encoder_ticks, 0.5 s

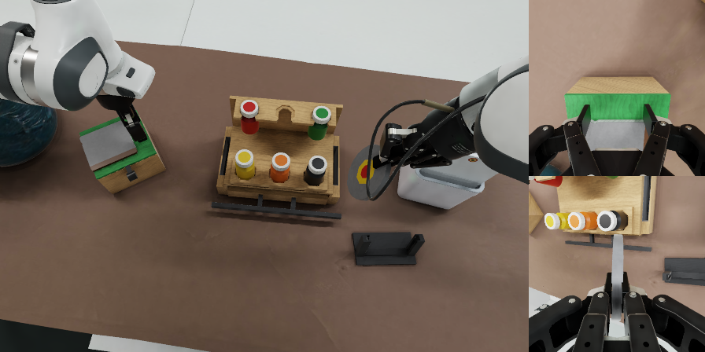R joints -14 -17 30 -124 35 115 2, 466 -145 277, 4 43 -90, 2 -90 -43, 11. L joints -10 8 2 -117 -1 125 49, 573 362 113, 0 0 -100, -81 -59 0, 66. Camera 181 24 777, 42 4 -91, 13 -99 1
1889,1856,2384,641,2451,3359,2072,11,1932,2135,2069,713,2041,3474,2608,66

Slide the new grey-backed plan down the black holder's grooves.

1889,1849,2384,636,2453,3360,2072,0,1932,2135,2069,713,2041,3474,2608,66
